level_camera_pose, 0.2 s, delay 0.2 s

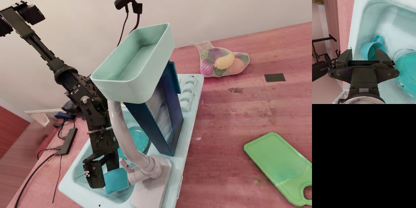R -196 270 82, 1 68 -73, 0 73 68, 52. Camera 378, -22 72 66, 96 29 0
R451568271501568427500573568052

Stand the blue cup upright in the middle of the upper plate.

R451569269503568427500573568053
